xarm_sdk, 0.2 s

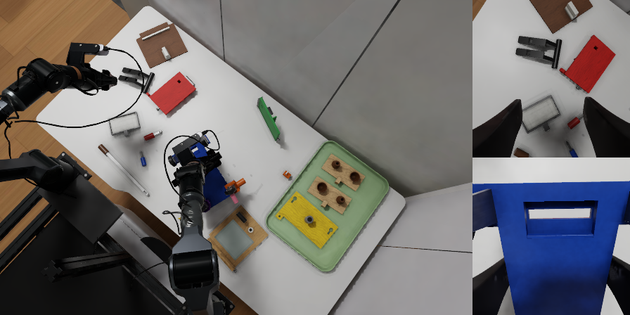R 293 -11 90, 23 19 -95, 93 -33 16, 91. L 296 340 226, 42 4 -91, 50 -84 20, 62. Camera 204 -239 1191, 16 14 -98, 64 -77 0
right.set_servo_cartesian([293.0, -11.1, 90.5, 170.6, -14.8, 73.0])
right.set_gripper_position(774)
left.set_servo_cartesian([295.8, 339.9, 226.0, 167.5, -21.9, 35.6])
left.set_gripper_position(529)

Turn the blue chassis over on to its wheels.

right.set_servo_cartesian([309.6, -7.6, 134.9, 160.3, -25.5, 80.5])
right.set_gripper_position(425)
left.set_servo_cartesian([301.2, 305.2, 231.2, 162.4, -16.7, 37.0])
left.set_gripper_position(846)
